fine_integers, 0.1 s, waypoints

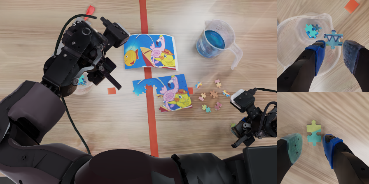R 178 -229 12, 17 13 -98, 58 -81 -1, 22. L 300 158 119, 13 -15 -98, -73 -68 1, 19. Camera 2 199 853, 31 -18 -93, -6 -98 17
17794,-22903,1232,-29061,-9311,-3137,2179,30008,15789,11917,27882,-12154,2837,1904

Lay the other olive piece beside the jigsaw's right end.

17756,-22836,1232,-29100,-9284,-3080,1488,31003,19137,9717,28032,-11930,2923,1644
